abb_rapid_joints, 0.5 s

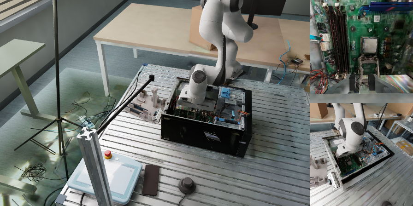R joints 6 31 17 -122 -18 136 44, 477 204 68, -19 -14 -97, 61 -79 0, 22. Camera 1258 901 988, -44 -62 -65, -82 58 0
MoveAbsJ [5.9,30.9,17.5,-121.7,-18.5,136.4,44.5], vmax, fine, tool0;
g_MoveTo 21.6;

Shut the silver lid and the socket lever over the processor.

MoveAbsJ [5.9,31.7,17.4,-121.0,-18.6,136.6,44.6], vmax, fine, tool0;
g_MoveTo 23.2;
